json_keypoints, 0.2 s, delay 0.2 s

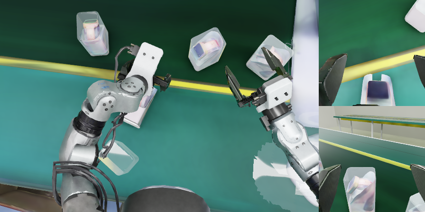R 358 -140 198, 87 49 0, 49 -87 -2, 81. L 364 65 83, 56 -23 -80, -39 -92 0, 80. Camera 152 7 874, 15 5 -99, 5 -100 -4
{"right": {"points": [253.5, -199.5, 197.8, 332.9, -96.3, 199.1, 382.8, -184.2, 197.3]}, "left": {"points": [296.5, 92.9, 178.8, 344.3, 18.9, 83.2, 383.1, 111.2, 83.6]}}

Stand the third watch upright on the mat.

{"right": {"points": [253.4, -199.3, 197.9, 332.6, -95.8, 199.3, 382.9, -184.2, 197.4]}, "left": {"points": [296.1, 91.9, 166.5, 326.7, 23.6, 59.8, 367.1, 117.0, 60.2]}}
